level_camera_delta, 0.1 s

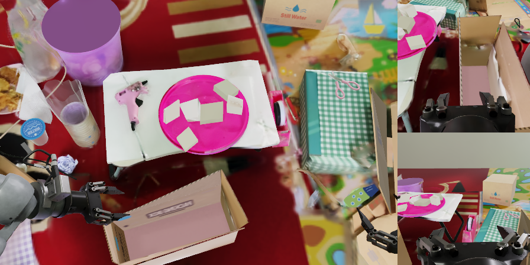R 408 875 264, -32 31 89, 94 1 34, 96. L -189 957 286, 61 77 20, 31 0 -95, 57. Camera 1246, 0 89 45, 100 0 0

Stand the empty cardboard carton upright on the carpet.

R500500500500500500501 L500496503501500500501
